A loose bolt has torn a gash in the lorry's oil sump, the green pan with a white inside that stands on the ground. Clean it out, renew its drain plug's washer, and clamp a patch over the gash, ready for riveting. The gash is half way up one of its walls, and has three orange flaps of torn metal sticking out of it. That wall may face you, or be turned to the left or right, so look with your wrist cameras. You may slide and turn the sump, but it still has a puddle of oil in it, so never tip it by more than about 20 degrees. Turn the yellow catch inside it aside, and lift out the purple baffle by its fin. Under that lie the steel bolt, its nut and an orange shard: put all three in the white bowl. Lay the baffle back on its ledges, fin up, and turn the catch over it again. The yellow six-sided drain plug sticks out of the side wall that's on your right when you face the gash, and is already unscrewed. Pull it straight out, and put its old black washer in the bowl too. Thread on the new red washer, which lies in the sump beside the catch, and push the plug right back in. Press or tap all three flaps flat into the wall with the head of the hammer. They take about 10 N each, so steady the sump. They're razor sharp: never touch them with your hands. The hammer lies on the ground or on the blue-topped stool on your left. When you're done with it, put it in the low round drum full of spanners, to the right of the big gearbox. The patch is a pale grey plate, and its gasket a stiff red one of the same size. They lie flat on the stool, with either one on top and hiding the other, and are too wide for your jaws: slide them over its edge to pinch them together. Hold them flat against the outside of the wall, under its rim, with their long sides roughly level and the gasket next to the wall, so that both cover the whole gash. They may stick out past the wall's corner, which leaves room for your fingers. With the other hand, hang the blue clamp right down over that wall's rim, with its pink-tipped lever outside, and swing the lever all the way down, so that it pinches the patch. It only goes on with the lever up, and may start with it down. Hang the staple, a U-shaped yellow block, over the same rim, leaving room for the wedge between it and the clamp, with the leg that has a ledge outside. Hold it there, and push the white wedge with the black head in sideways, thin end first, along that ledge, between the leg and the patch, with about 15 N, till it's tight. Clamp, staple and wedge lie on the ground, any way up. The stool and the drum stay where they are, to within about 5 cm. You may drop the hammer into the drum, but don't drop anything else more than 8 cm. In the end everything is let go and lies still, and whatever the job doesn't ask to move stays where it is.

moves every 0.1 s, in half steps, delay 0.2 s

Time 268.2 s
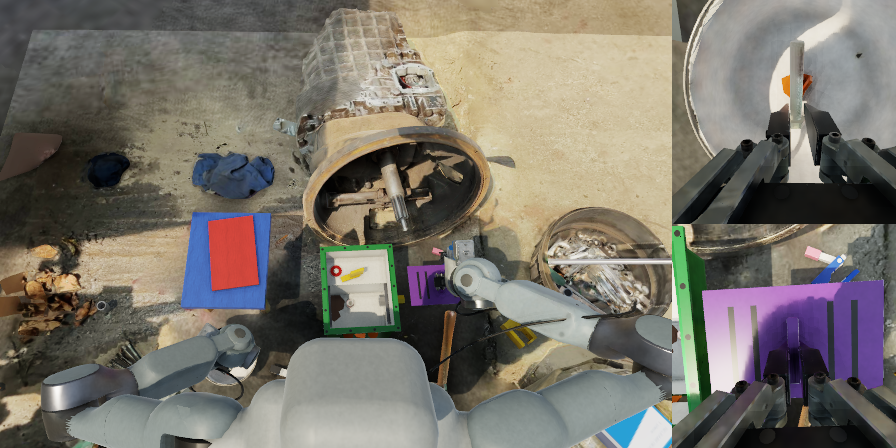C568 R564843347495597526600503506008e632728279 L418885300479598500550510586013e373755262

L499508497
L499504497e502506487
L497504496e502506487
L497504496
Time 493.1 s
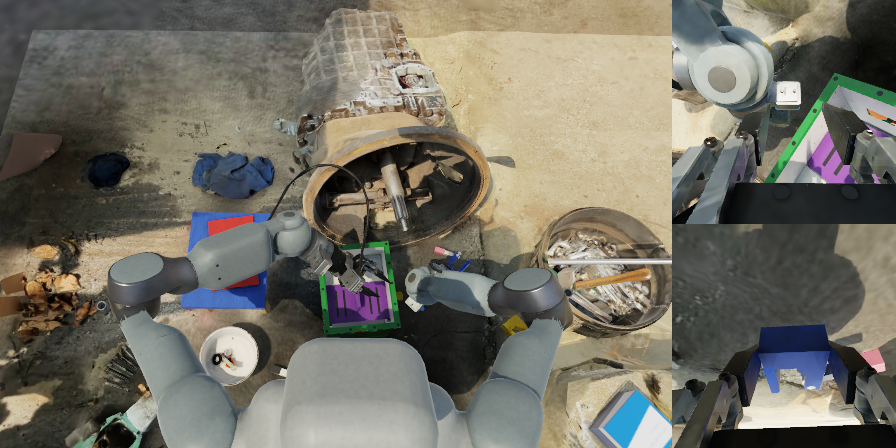C568 R579888369538584539429500571052e597753310 L525828337575561473438548438045e399744313

R495478491500496504490e531492482
R486482482498496508490
R484480477497494507490
R484476483498492508490
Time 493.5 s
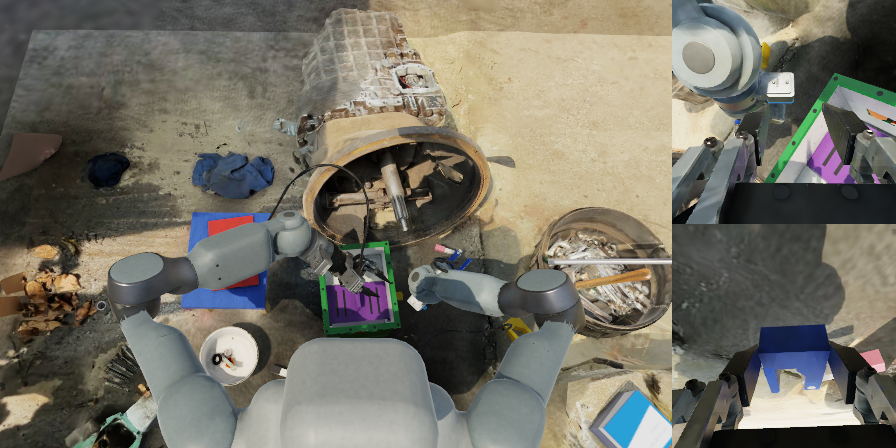C568 R579884367535585539428498569052e602750307 L525828337575561473438548438045e399744313

R486478482498492508490e537490473
R488480479498494508490e539492470
R484482477497496510490
R482482478497492510490
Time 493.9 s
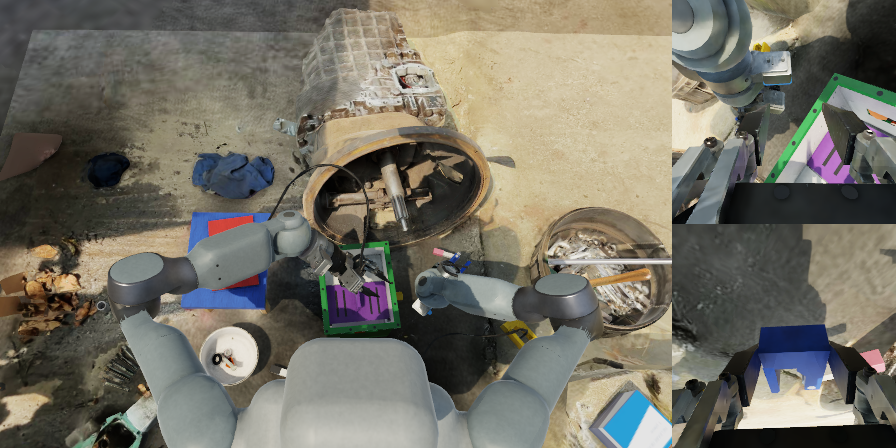C568 R578880363529588539425495566052e609747304 L525828337575561473438548438045e399744313

R485480481499492511490
R485480480499492511490
R486482478498492508490e530492470
R484482479498492508490e528496469
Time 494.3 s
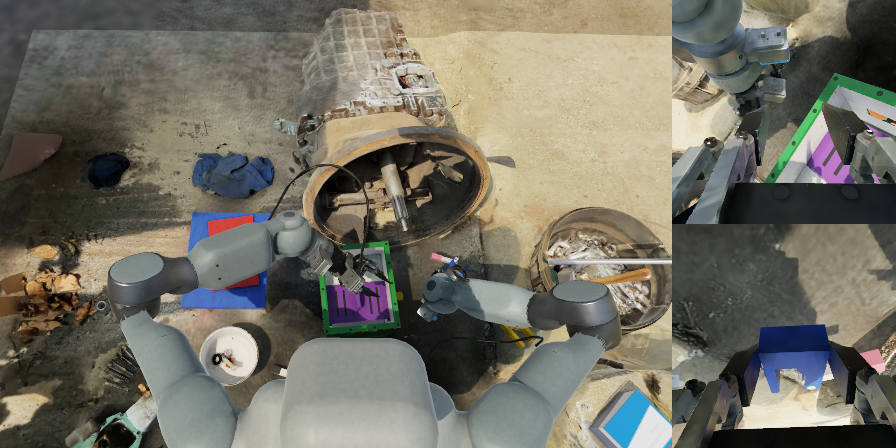C568 R576877359521590539423491563052e614744299 L525828337575561473438548438045e399744313

R483482476497494510490
R485484481498494508490
R485484484498494508490
R485482481497494510490
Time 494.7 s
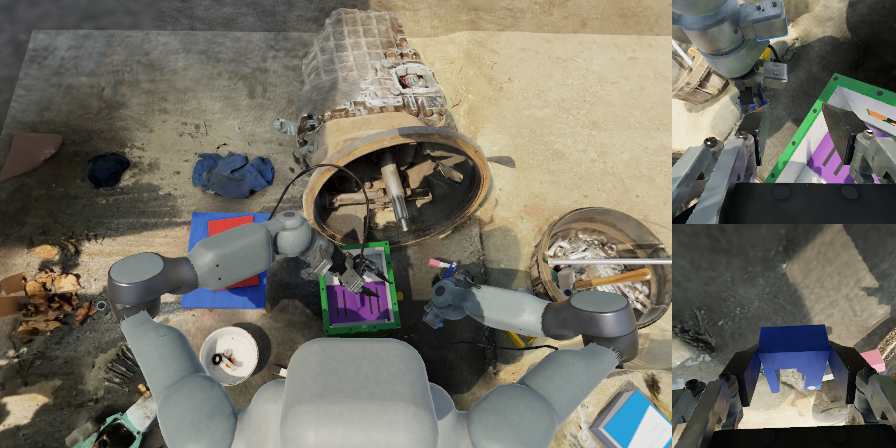C568 R573874353514592537420488559052e620741294 L525828337575561473438548438045e399744313

R488480479497494510490 Le500510496
R485480480500492509490 Le500510496
R484482479500492509490
R484482477497492510490
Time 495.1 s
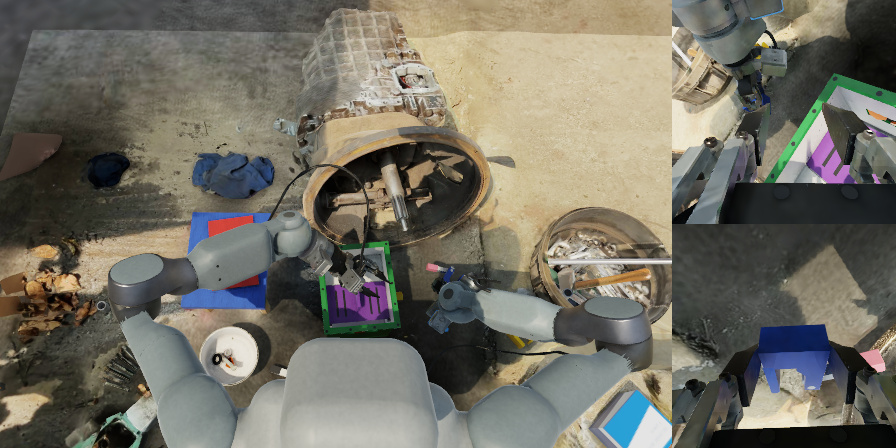C568 R572871350507593537419484556052e623739290 L525828337575561473438548438045e399745313

R488484483498494508490e517492473
R488482483498494508490e517492473
R484482477497494510490
R485482480497494510490
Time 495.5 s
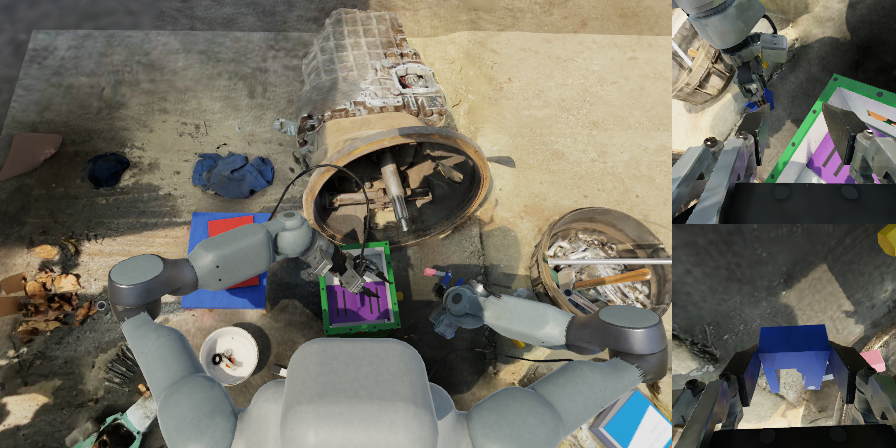C568 R570868345500594535417481552052e627736285 L525828337575561473438548438045e399745312

R485480481500492509490
R485480481500492509490
R485482475497492510490
R488484483498494508490
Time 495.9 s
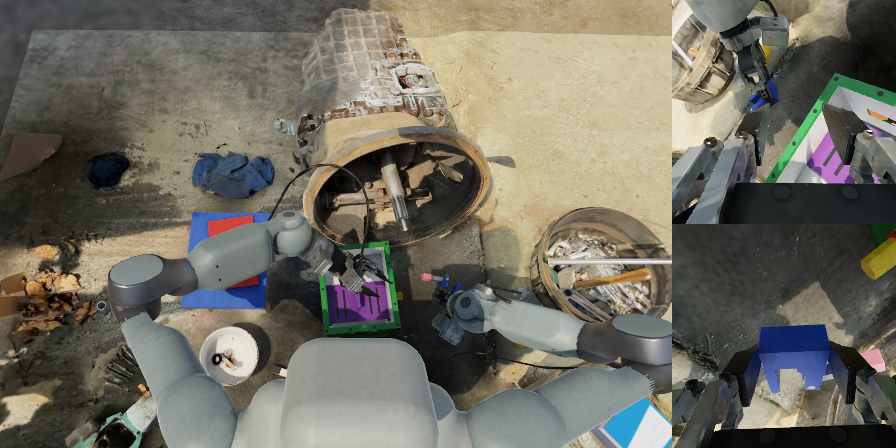C568 R568865341493594533416476549052e630733281 L525828337575561473438548438045e399745312

R487484485498494508490
R484482483499492511490
R485480481499492511490
R485480480499490511490
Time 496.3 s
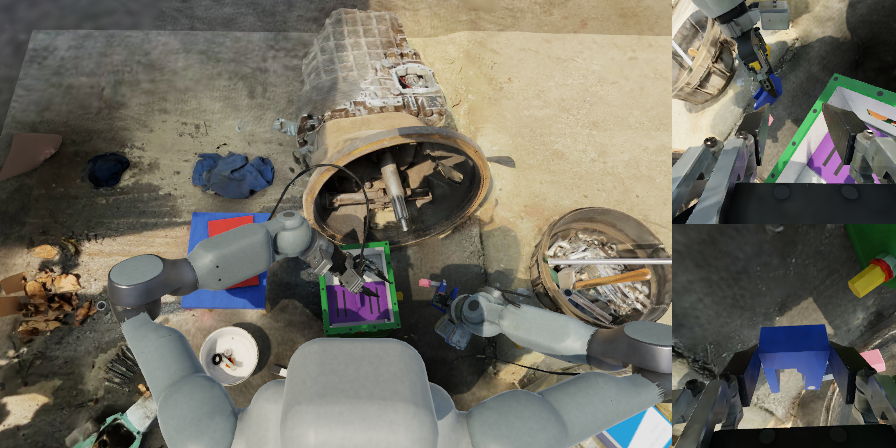C568 R565862336484594531415471545052e633729276 L525828337575561473438548438045e399745312

R482480482499490511490
R488486488499494506490
R486484489500492509490
R480480486501488512490
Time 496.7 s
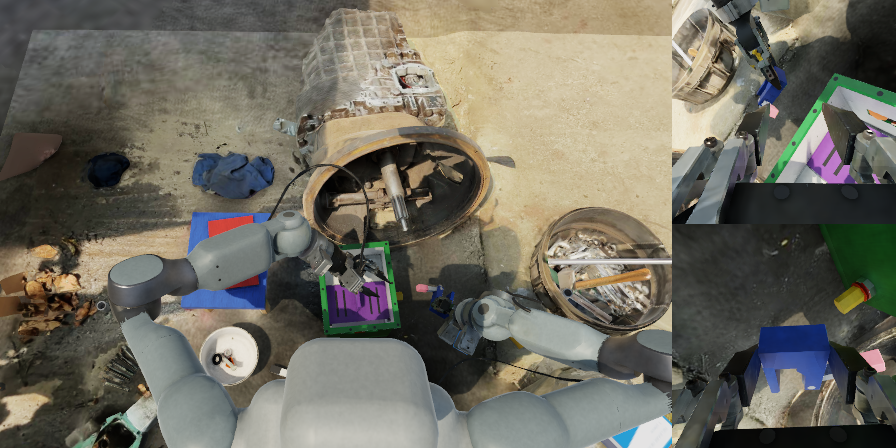C568 R564859333477593529415467541052e635727273 L525828337575561473438548438045e399745312

R484480483499488511490
R479478483498488513490
R486484491500492509490
R486484493502490510490
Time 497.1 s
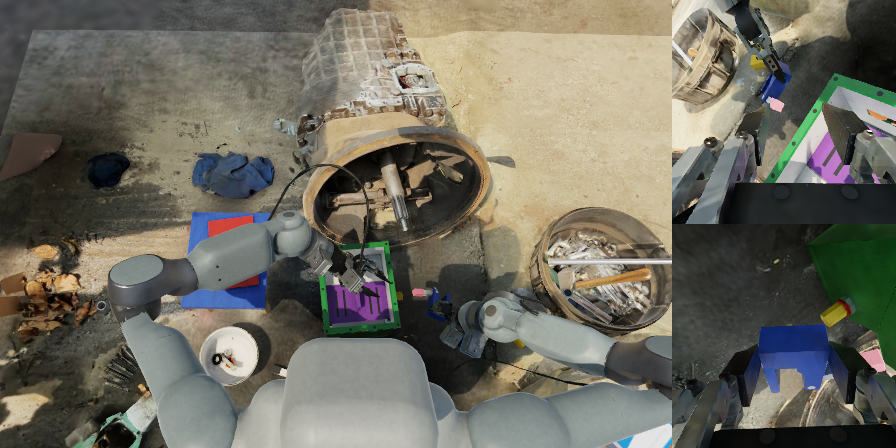C568 R560856329467591526415459534052e636724269 L525828337575561473438548438045e399745312

R478480490502486514490
R482480491502486514490
R489486495502490510490
R486484498501488512490
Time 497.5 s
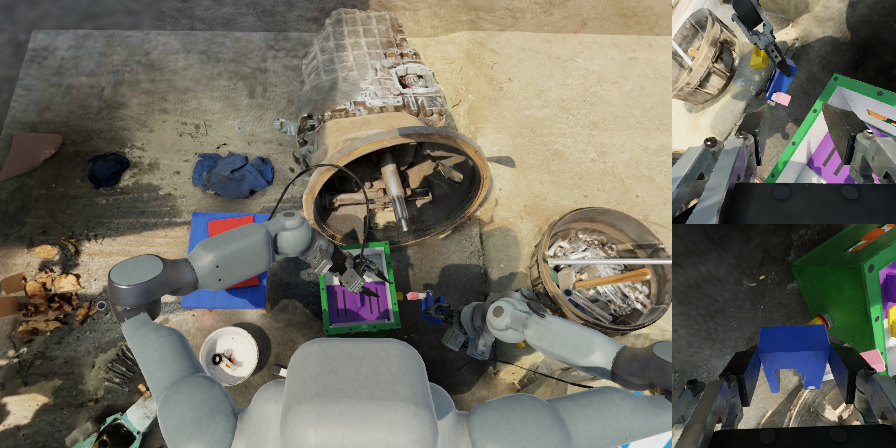C568 R556852327457587523416451526052e637723267 L525828337575561473438548438045e399745312

R479482497502484514490
R480480499502482514490
R488488501500490509490e501506494
R488488507502490510490e500510496
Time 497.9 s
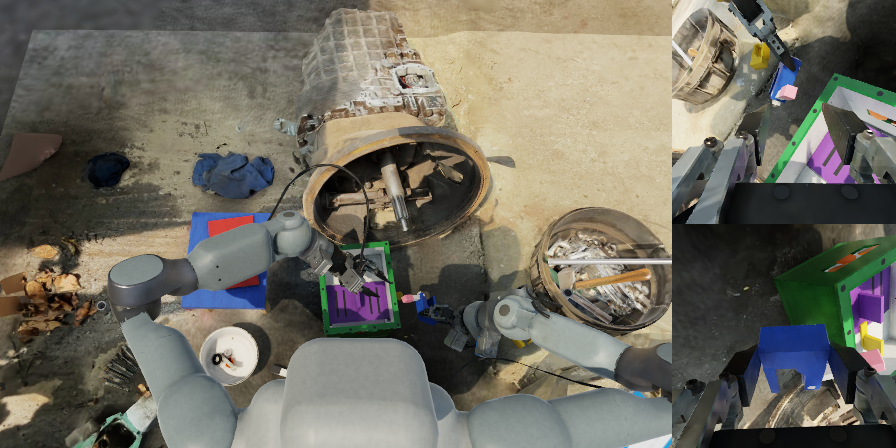C568 R552849325446582518419443516052e637722266 L525828337575561473438548438045e399745312

R480484504504484515490
R479484507506484516490
R478486509504484515490
R475484510504482515490
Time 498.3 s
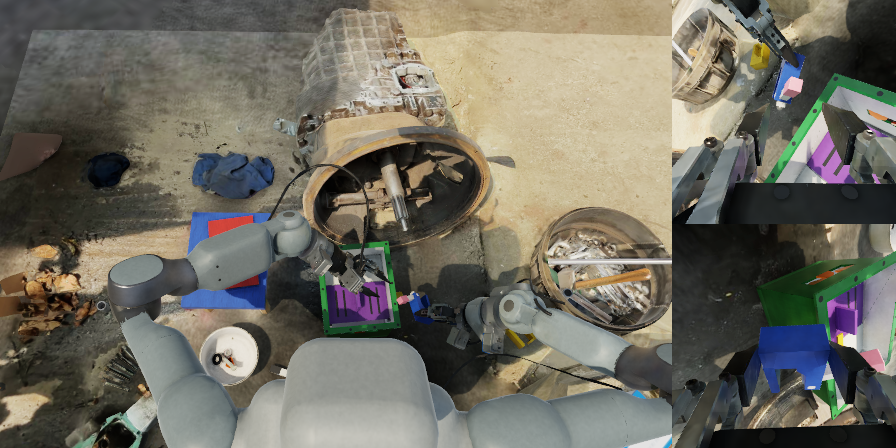C568 R549846326437576514424436507052e637724267 L525828337575561473438548438045e399745312

R477484516506482514490
R478484518506484514490
R479486516506484516490
R478486518506482516490
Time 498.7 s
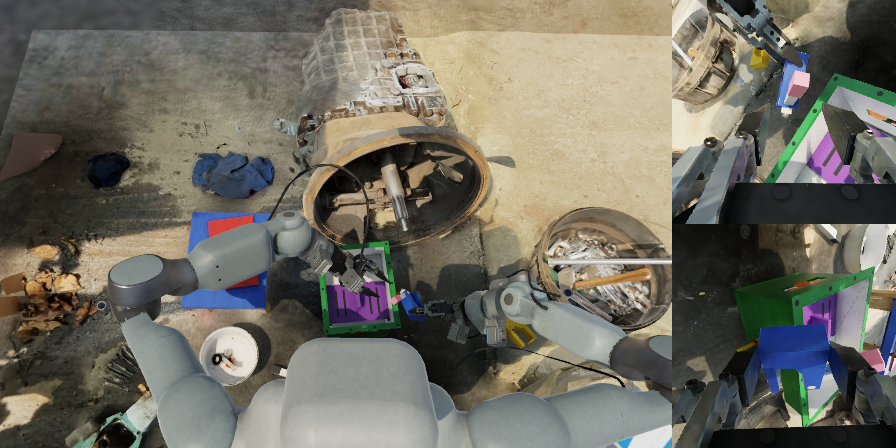C568 R544843327427568507431428496052e635726271 L525828337575561473438548438045e399745312

R481488517505484513490
R480488519505486513490
R483488516505486513490
R487490514504488511490
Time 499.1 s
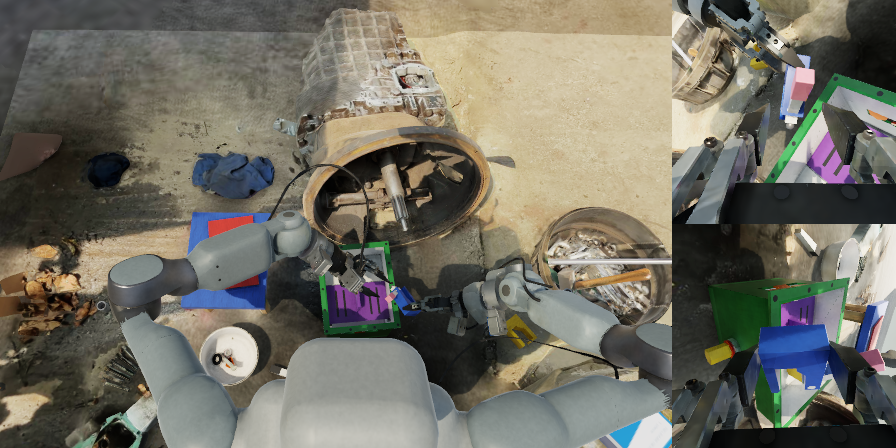C568 R538840329419559498442420484052e632729278 L525828337575561473438548438045e399745312

R488492512503490508490e486500533
R486492511503490508490e485498535
R487492509505490509490
R491494509504492506490 Le500510496
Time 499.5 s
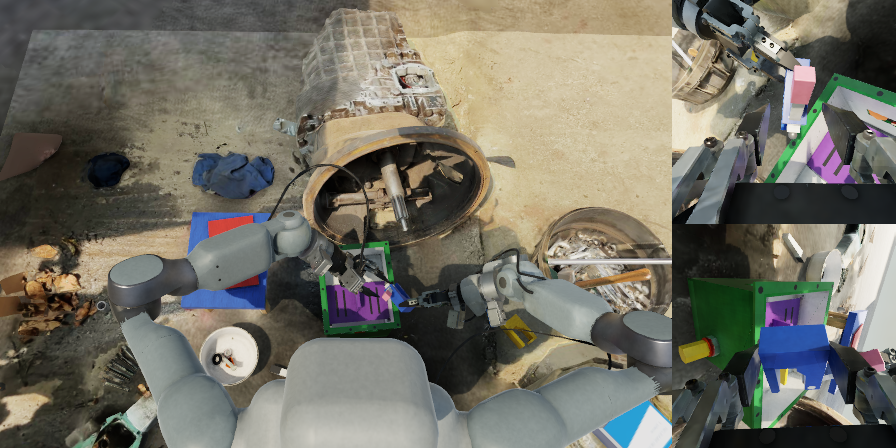C568 R536838331416554493448417479052e630731282 L525828337575561473438548438045e399746312

R489496508502492505490 Le500510496
R488492507504492506490
R492494507502494505490
R495494506502496505490
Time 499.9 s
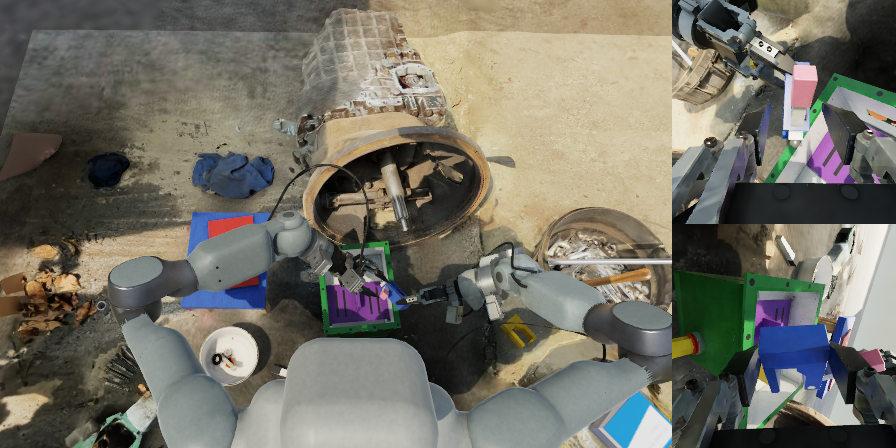C568 R534837332414550489454415474052e628732287 L525828337575561473438548438045e398746312

R491496505502496505490e489494523
R489494504502494505490e487494527
R491494505502492505490
R492494507504494506490
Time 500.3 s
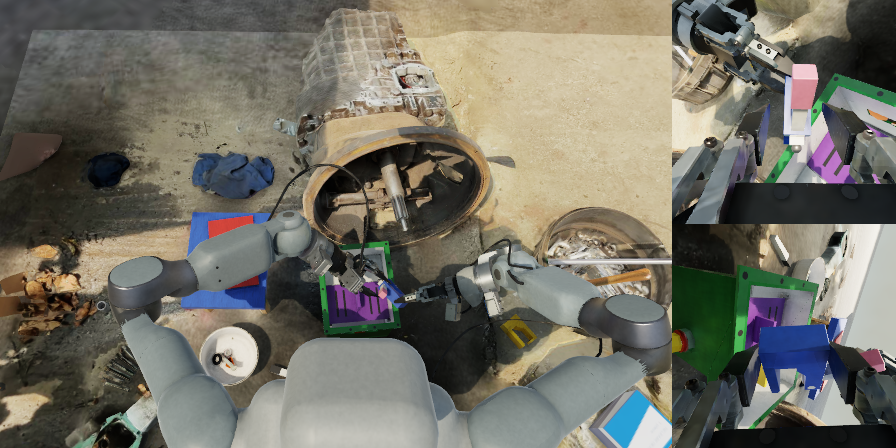C568 R533836332413547486458414473052e626732290 L525827337575561473438549438045e398746312

R492496507505494504490
R491496505502494505490
R488494506502494505490
R491496505502494505490
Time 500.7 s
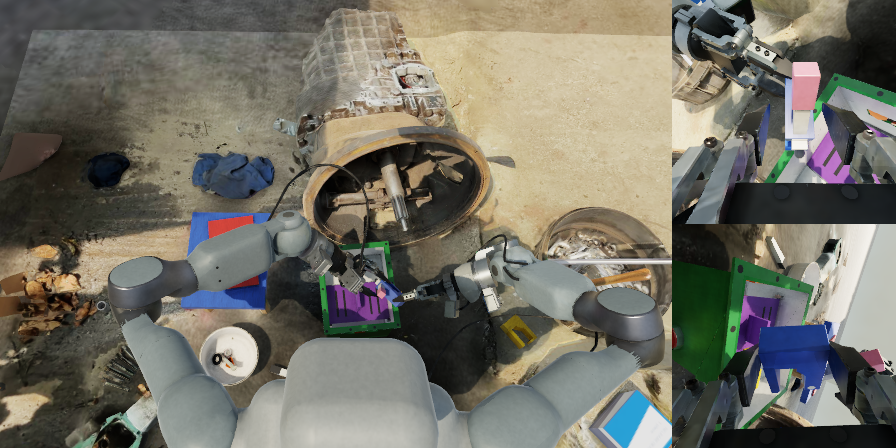C568 R531835333412544483462413469052e623733293 L525828337575561473438548438045e398746312

R494496504502496505490
R496498503e494494513
Re496492509
hold
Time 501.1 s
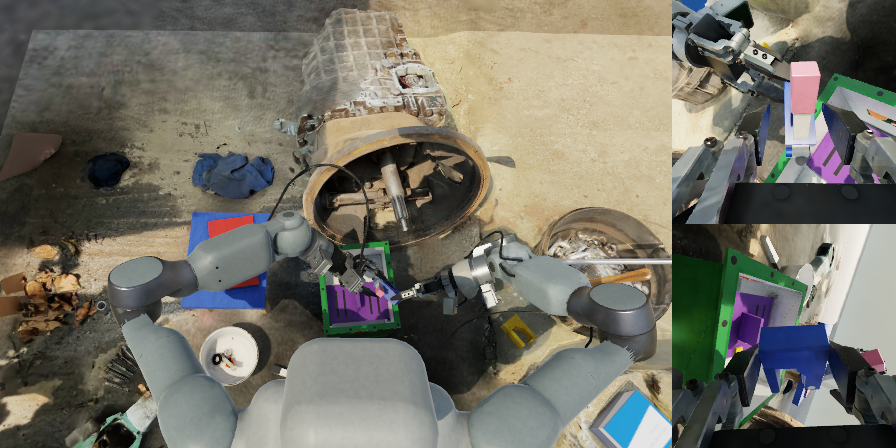C568 R530835334411542482465412468052e622734295 L525828337575561473438548438045e398746312

R496496500
R496496500
R496498500
hold
hold
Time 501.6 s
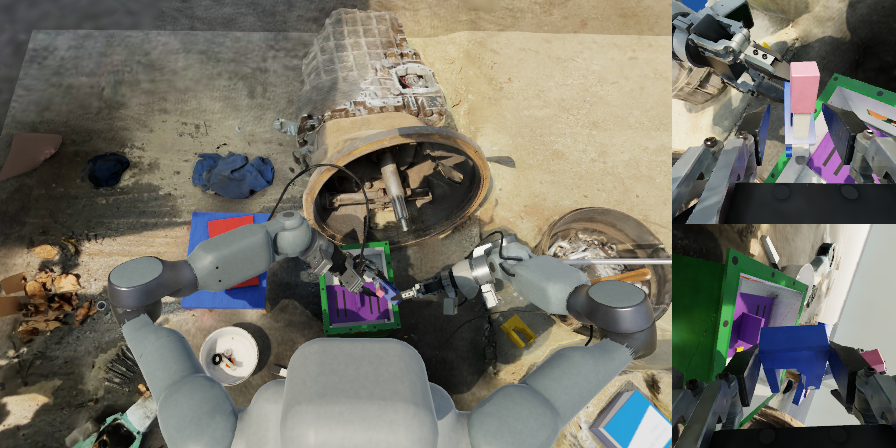C568 R530835334411542482465412467052e621733296 L525828337575561473438548438045e399746312

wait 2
L508506497
L514512494
L518512491
L515512492498498499500
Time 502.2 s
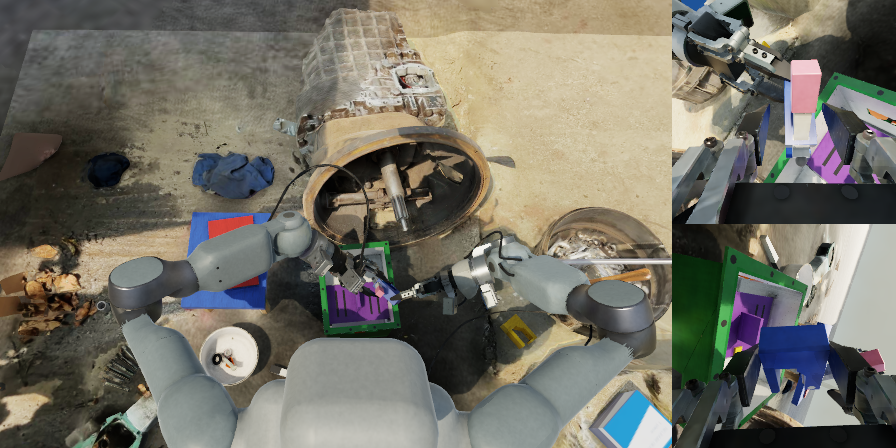C568 R530835334411542481466412467052e621733296 L526829337575561473438549438045e399747312

L514512494
L514512494
L512508494
L509506495
